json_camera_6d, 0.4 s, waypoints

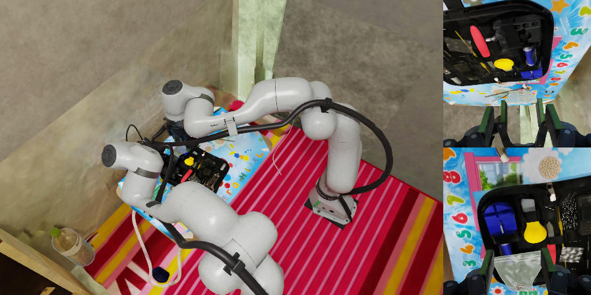R -159 -8 1364, 0 55 83, 80 50 -33, 58. L -206 29 1295, 38 2 93, -80 -50 34, 63. Camera 1231, 0 -55 -84
{"right": {"position": [-0.159, -0.008, 1.364], "rotation": [0.598, -0.669, 0.441, 0.801, 0.497, -0.333], "gripper": 0.058}, "left": {"position": [-0.206, 0.029, 1.295], "rotation": [-0.466, 0.867, 0.176, -0.799, -0.498, 0.336], "gripper": 0.063}}

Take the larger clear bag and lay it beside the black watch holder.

{"right": {"position": [-0.159, -0.008, 1.364], "rotation": [0.598, -0.668, 0.442, 0.802, 0.496, -0.334], "gripper": 0.018}, "left": {"position": [-0.187, 0.025, 1.340], "rotation": [-0.466, 0.867, 0.175, -0.802, -0.497, 0.331], "gripper": 0.063}}
